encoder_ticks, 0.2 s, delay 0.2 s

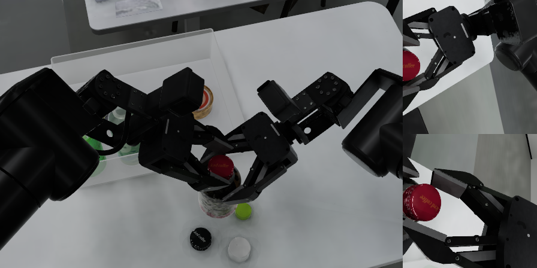R joints -49 -32 63 -59 -33 -12 76, 478 -69 174, -23 88 -43, 97 25 0, 66. L joints -64 22 -73 -72 27 16 -66, 479 -72 221, -27 -72 -64, -94 35 0, 51. Camera 157 35 867, 50 -12 -85, -24 -97 0
1494,1682,2766,1381,1672,1915,2915,66,1325,2296,1223,1230,2360,2225,1293,51

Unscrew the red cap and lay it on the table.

1494,1682,2766,1381,1672,1915,2916,51,1326,2292,1221,1230,2358,2228,1295,23
